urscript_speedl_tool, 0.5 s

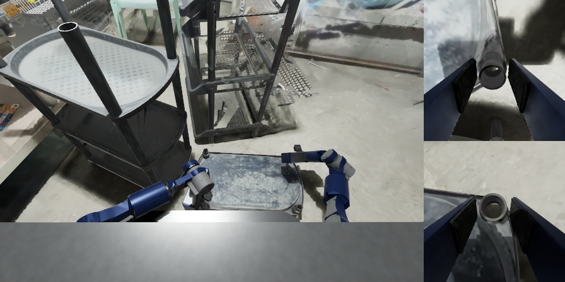R 382 846 489, -4 87 49, 100 0 7, 38. L -43 850 273, 5 100 -2, -31 -1 -95, 38. Base. Camera 925, 1 82 57, 100 -1 0

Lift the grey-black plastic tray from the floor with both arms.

speedl(in_tool([0.007, 0.001, -0.018, 0.00, 0.00, 0.00]), a=5) # right
rq_move(255) # right
speedl(in_tool([0.002, 0.002, -0.021, 0.00, 0.00, 0.00]), a=5) # left
rq_move(255) # left
set_base([0.000, 0.000, 0.000])
